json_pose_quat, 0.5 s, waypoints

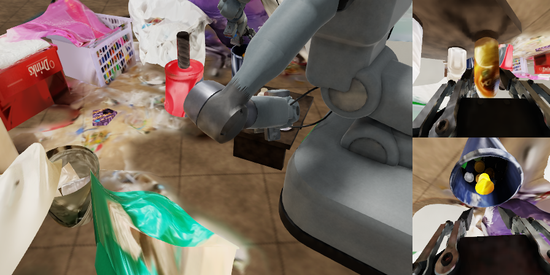R 562 -492 193, 5 -66 -75, 100 9 0, 59. L 288 -9 196, 67 -56 -49, 65 76 1, 51. Camera -255 994 928, 46 -65 -61, -81 -58 0
{"right": {"position": [0.562, -0.492, 0.193], "rotation": [0.261, 0.631, 0.689, -0.242], "gripper": 0.059}, "left": {"position": [0.288, -0.009, 0.196], "rotation": [0.477, 0.301, 0.808, -0.170], "gripper": 0.051}}

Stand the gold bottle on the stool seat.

{"right": {"position": [0.561, -0.492, 0.194], "rotation": [0.264, 0.631, 0.688, -0.243]}, "left": {"position": [0.288, -0.010, 0.184], "rotation": [0.478, 0.302, 0.807, -0.169], "gripper": 0.011}}
